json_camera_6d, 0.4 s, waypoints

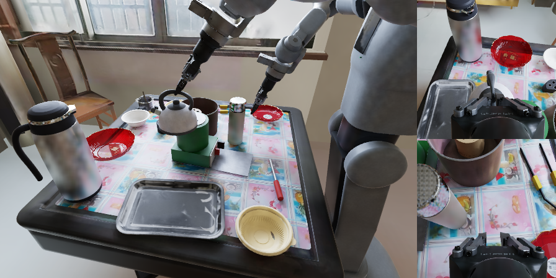R 197 -126 1046, -35 71 61, 27 -55 79, 25. L -97 -143 698, -57 67 48, 2 -57 82, 8. Camera 599, 0 -82 -57
{"right": {"position": [0.197, -0.126, 1.046], "rotation": [-0.895, -0.446, 0.001, 0.274, -0.547, 0.791], "gripper": 0.025}, "left": {"position": [-0.097, -0.143, 0.698], "rotation": [-0.821, -0.481, -0.308, 0.024, -0.567, 0.824], "gripper": 0.008}}

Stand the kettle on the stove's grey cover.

{"right": {"position": [0.230, -0.113, 0.956], "rotation": [-0.924, -0.375, 0.073, 0.283, -0.543, 0.790], "gripper": 0.024}, "left": {"position": [-0.062, -0.194, 0.766], "rotation": [-0.791, -0.593, -0.151, 0.257, -0.545, 0.798], "gripper": 0.000}}
